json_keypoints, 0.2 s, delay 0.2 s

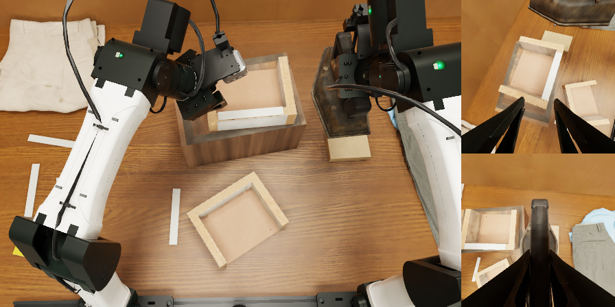R 388 -191 320, 53 4 -85, 8 -100 1, 26. L 379 47 278, 26 -51 -82, -93 -35 -8, 46. Camera 27 23 907, 35 0 -94, -2 -100 -1
{"right": {"points": [324.3, -195.2, 422.1, 385.5, -167.7, 320.0, 389.5, -213.9, 320.4]}, "left": {"points": [347.6, 107.9, 376.2, 348.2, 35.4, 275.0, 409.7, 58.8, 280.1]}}

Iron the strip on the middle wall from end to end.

{"right": {"points": [300.2, -108.3, 492.7, 376.7, -90.4, 401.5, 378.9, -110.3, 401.6]}, "left": {"points": [328.1, 184.0, 351.6, 366.2, 125.7, 248.6, 403.5, 179.2, 252.8]}}
